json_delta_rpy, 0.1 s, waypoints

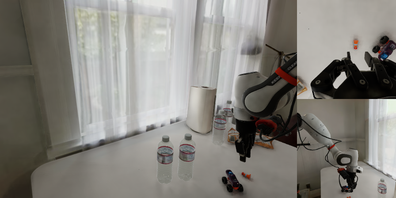R 454 -50 87, -12 -2 -99, -6 100 -1, 40. Camera 183 643 526, 78 -56 -29, -59 -81 0

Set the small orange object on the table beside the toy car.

{"arm": {"position": {"x": -5.6, "y": 4.5, "z": 3.2}, "rotation": {"roll": 1.3, "pitch": 0.4, "yaw": -0.4}}}
